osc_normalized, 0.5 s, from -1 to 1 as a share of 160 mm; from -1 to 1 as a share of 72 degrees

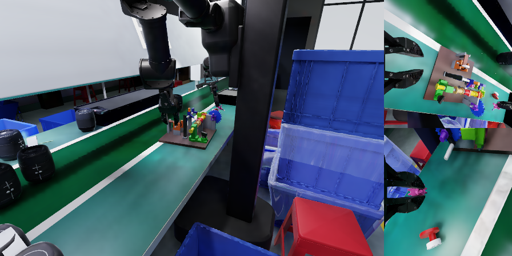R 117 -378 114, -35 18 -92, 40 -86 -32, 16. L 146 260 191, 24 -53 -82, -91 -42 0, 31. Camera -341 1039 533, 40 -83 -38, -90 -43 0

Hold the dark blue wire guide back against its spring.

[-0.003, 0.001, 0.057, -0.009, 0.004, -0.022, 1.00, 0.000, 0.000, 0.000, 0.000, 0.000, 0.000, 0.39]
